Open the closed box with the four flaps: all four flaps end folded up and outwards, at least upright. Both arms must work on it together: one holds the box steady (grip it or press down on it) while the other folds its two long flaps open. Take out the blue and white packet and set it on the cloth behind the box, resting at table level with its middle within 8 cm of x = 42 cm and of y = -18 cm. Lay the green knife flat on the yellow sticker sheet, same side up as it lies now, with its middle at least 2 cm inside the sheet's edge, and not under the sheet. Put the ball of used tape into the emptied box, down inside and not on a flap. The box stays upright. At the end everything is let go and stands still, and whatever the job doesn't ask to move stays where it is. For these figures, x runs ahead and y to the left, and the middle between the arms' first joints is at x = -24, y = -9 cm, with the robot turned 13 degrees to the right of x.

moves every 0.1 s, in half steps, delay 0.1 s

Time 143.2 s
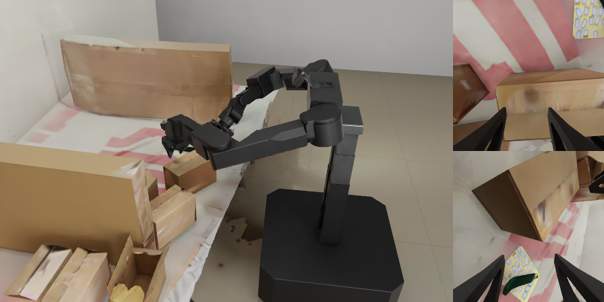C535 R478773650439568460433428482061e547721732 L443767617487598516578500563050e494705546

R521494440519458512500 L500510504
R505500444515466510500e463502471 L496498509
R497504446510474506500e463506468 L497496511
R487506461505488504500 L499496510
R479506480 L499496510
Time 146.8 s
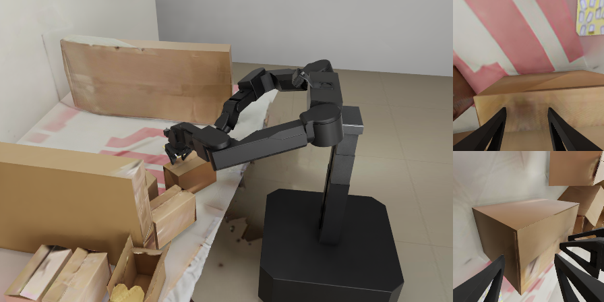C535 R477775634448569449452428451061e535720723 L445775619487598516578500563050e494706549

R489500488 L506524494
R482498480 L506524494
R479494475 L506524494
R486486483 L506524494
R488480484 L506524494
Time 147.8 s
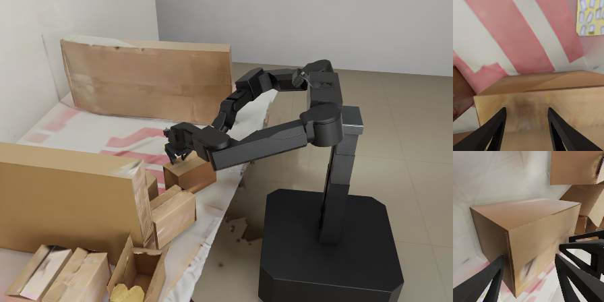C535 R475774633451572451449430449062e532718721 L445775619486598516578500563050e494706549

R491456484495498507500 L505524493
R491454484494498506500 L505524493
R491454484494498506500 L506524494
R491452484495498507500 L505524493
R491452484495498507500 L505524493
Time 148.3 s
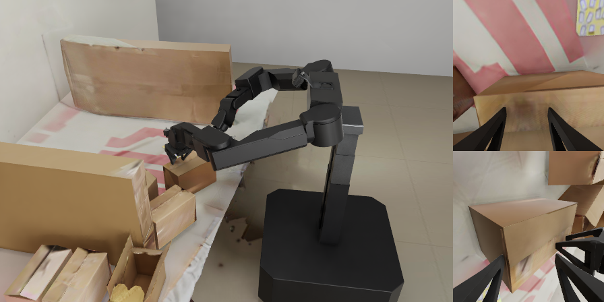C535 R474771632450572451449430450062e532717721 L445775619486598516578500563050e494706549

R499470487496498505500 L507524492
R505486488 L505524493
R506492490 L506524494
R506492490 L506524494
R504492491 L507524492
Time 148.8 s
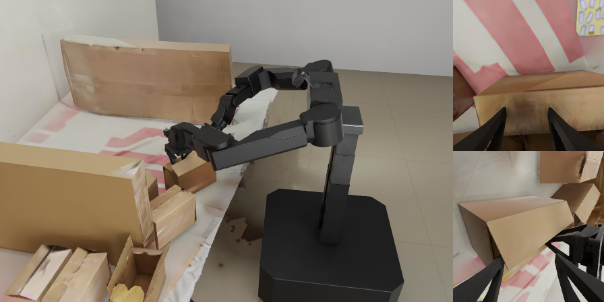C535 R473767632448570450451428450062e532715721 L445775619486598516578500563050e494706549

R505494493 L505524493
R503496494 L506524494
R502498496 L506524494
L505524493
L507524492
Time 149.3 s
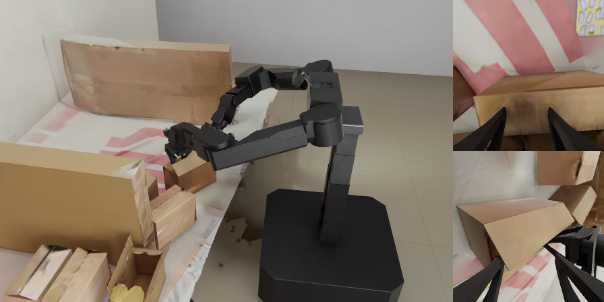C535 R473766631448569449452427451062e532715721 L445775619486598516578500563050e494706549

L507524492
R501492490 L508524493
R503486482 L506524494
R514478471 L506524494
R523472468 L506524494
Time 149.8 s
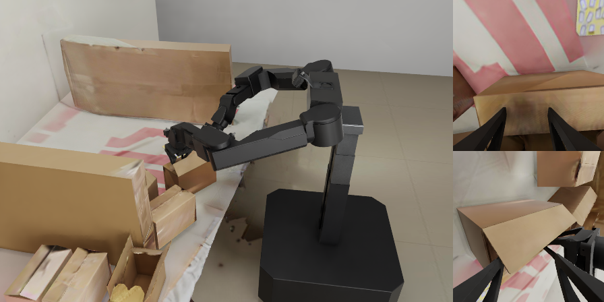C535 R474765629449570450451428451062e531716720 L445775619486598516578500563050e494706549

R532474459 L505524493
R534480460 L505524493
R537498460 L505524493
R537514465 L506524494
R534530471 L506524494
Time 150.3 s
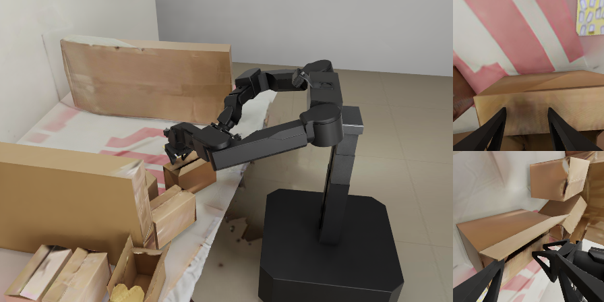C535 R481761620447568450453427451062e529717717 L445775619486598516578500563050e494706549

R529532479 L506524494
R511514503 L503506494500498500500
R501498522 L502486496504500502500
R489492553 L516480484
R477494580 L524474470
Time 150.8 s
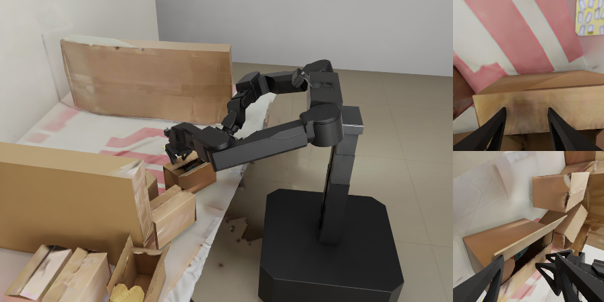C535 R485763617450568447452427451062e529720716 L446775618486597517578500563050e494706547

R472496576504508502500 L516476472
R467512567504506502500 L516482475
R464528562 L520488475
R461534568506508499500e525502523 L517492474
R459550569508510498500e522510518 L508504477
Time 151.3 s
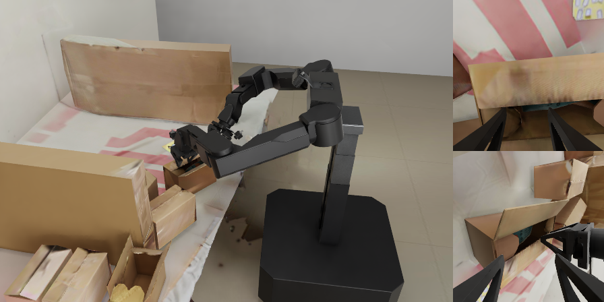C535 R480763630449567446454426451062e534717723 L452774611486597518578500562050e496706538

R457556554502506499500 L502512487
R471548546502508496500 L500508496
R477544545507510496500 L498514492
R483544535505504497500 L497524490
R485542527505504497500 L497524490
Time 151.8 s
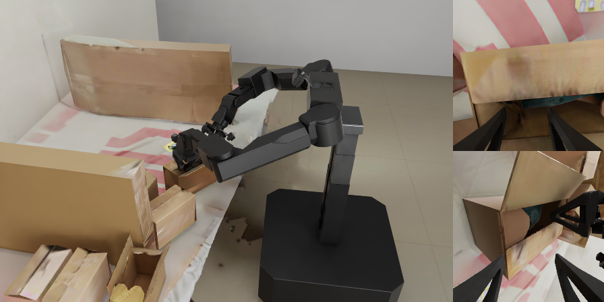C535 R473770636448566446454425452062e537718725 L454776610485597519579500562050e497707535

R491536521504506495500 L499522489
R497522511 L499522489
R498518508 L499522489
R493518500 L499522489
R486518496 L499522489
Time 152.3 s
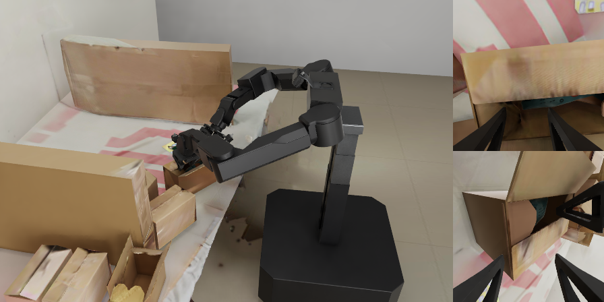C535 R471772638448567448453426452062e536719724 L454776610485597519579500562050e497707535

R482516492 L499522489
R477510488 L499522489
R481500488 L500522488
R487488489 L501522490495496496500
R492478491 L504522491495498496500
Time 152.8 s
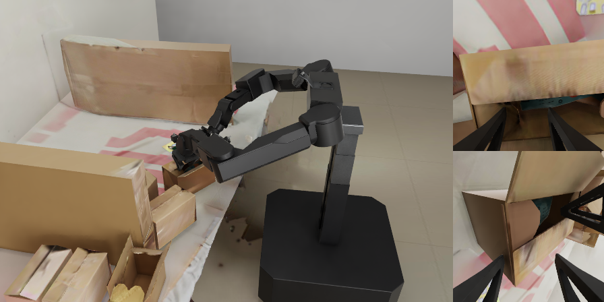C535 R469775637448569450451428451062e534720722 L453777610484597519579501562050e497707535

R493474492 L504520491
R492470493 L502520487
R492468493 L501520490
R492466493 L502520492
R492466493 L502520492e502516499
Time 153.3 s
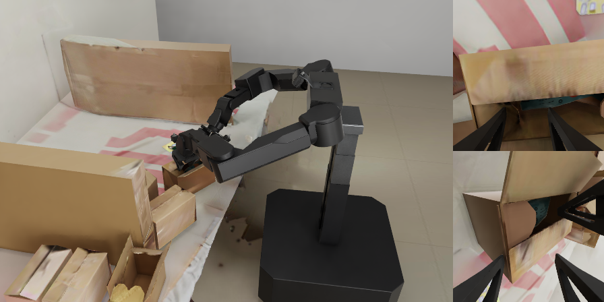C535 R469773637450571450450429451062e534718722 L453777610484597519579501562050e497707535

R491466496 L503520489e503516498
R493476500 L501520490500496496500
R497484502 L503520494
R497482502 L502520492498496497500
R497484502 L504520491498496497500
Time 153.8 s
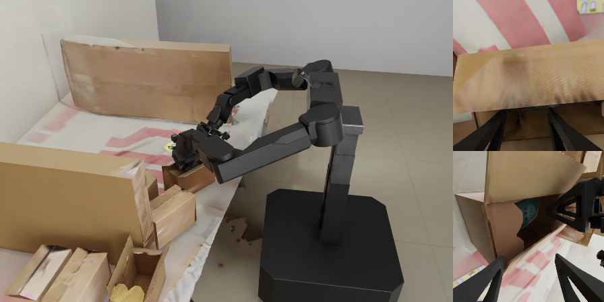C535 R468768636449569449451428452062e533717722 L453777610484597519579501561050e497708535

R495490503 L505520493
R496496505 L505520493
R496496505 L505520493
R496496505 L505520493
R496496505 L505520493
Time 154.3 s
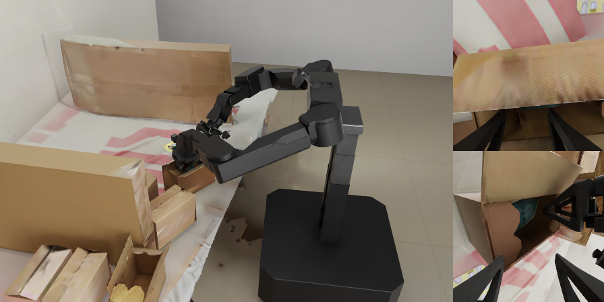C535 R468766635449569449451427452062e533716722 L453777610484597519579501561050e497708535

R498498504 L505520493
R498500504 L505520493
R500500504 L505520493
R500500504 L505520493
L504520491
L505520493
R488494502 L505520493
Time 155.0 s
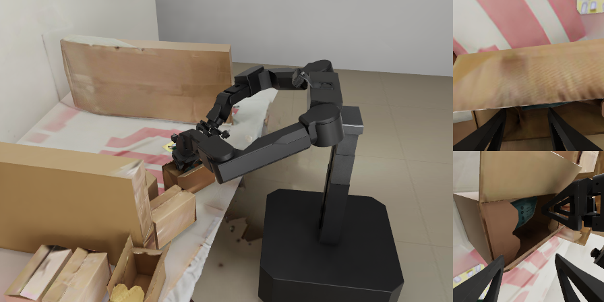C535 R468766635448568449452427452062e533715722 L453777610484597519579501561050e497708535

R475486501 L505520493
R465478515 L505520493
R463478524 L505520493
R462484534 L505520493
R458492540 L505520493
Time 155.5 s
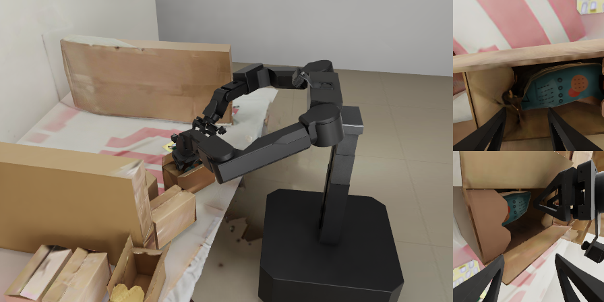C535 R464761637449568447452427451062e532712722 L453777610484597519579501561050e497708535

R464502541503506501500 L505520493
R468510541504506500500 L505520493
R483512531 L505520493
R493510525 L505520493
R522502531 L505498493
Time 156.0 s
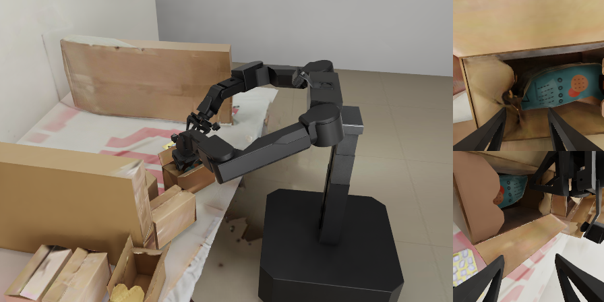C535 R458760642448568448452427451062e533709724 L453777610484597519579501561050e497708535

R544496544 L505476493
R556494549 L496472489493496508530
R557500543 L482468489490494522530
R559498542498502497500 L479470491486498529518
R564502547496508493500 L479464496487498530500
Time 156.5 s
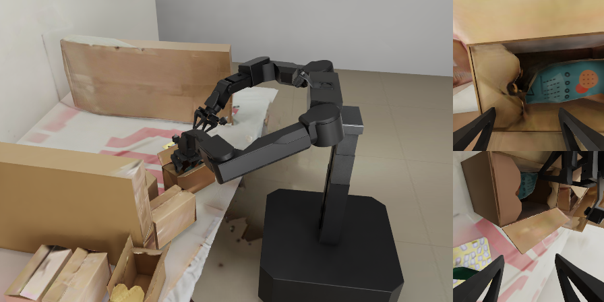C535 R468757653447569450451427452062e542707732 L453776606475596509576514564078e497707534

R543506531497506495500 L486470499494498517500
R537510525495508491500 L488472502493502516500
R536510523493516488500 L477468497489498525500
R536512530493524483500 L478464499487498530500
R529514530492530482500 L483464503486500529500
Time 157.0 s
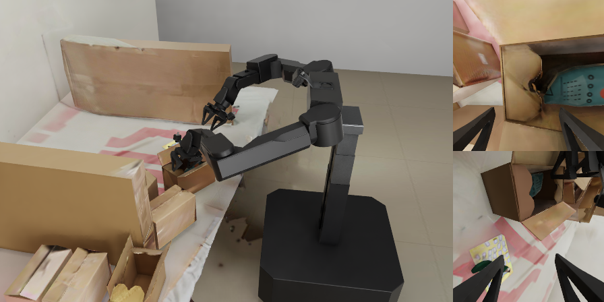C535 R476757660447570453441429461062e550707738 L449773603458591499569533564078e497705535

R520512519492530482500e523526508 L493502511493502516500
R522516518491530480500e520526507 L494536517500502507500
R519514517489532481500 L487532505
R518516524492532482500 L483524491
R520514523490530483500 L473502481
